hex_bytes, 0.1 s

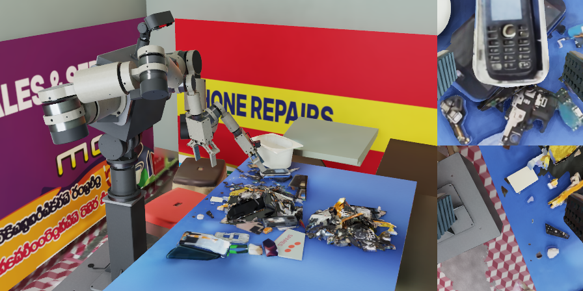R -46 679 1680, 15 98 15, 70 0 -71, 75. L 184 789 1907, 58 81 1, 1 0 -100, 75. Camera 833, 0 34 94, 100 0 0

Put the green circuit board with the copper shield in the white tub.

8008008008008008000008027FE7B58057FD7FA5ED
